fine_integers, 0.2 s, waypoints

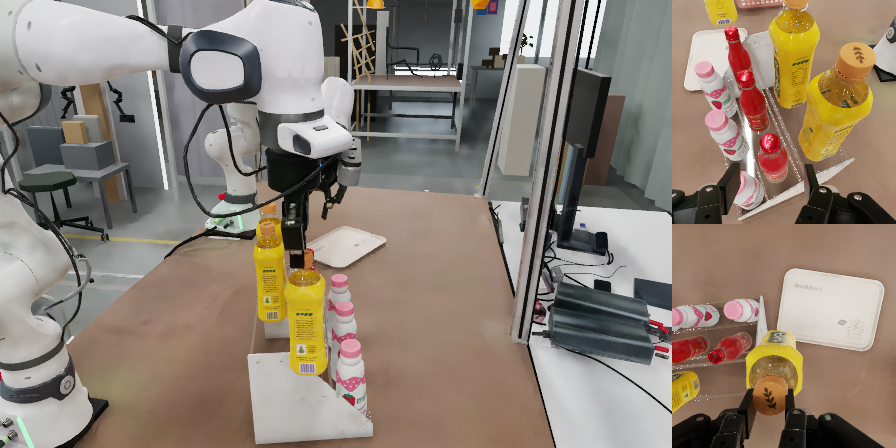R 526 -505 450, 0 4 -100, 18 -98 -4, 29. L 444 -100 353, -8 -61 -79, -99 12 1, 56. Camera 712 -1128 778, -18 90 -39, 98 20 0
52574,-50548,44995,-30871,-2846,-61,2871,44380,-10034,35306,17140,-19255,5763,5575

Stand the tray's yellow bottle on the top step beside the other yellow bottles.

46522,-45914,47683,-31153,-4035,123,16,44304,-9894,35376,17180,-19255,5865,5529
